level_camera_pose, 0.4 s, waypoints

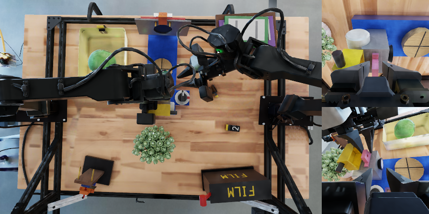R 58 567 105, -81 54 -24, -9 29 95, 24. L -30 588 53, 30 95 -1, 3 1 100, 20. Camera 737, -2 100 3, 100 2 0
R514642276419554476491529595024 L492647263530595499503501600020

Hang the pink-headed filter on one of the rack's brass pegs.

L493648263530595498503501600000
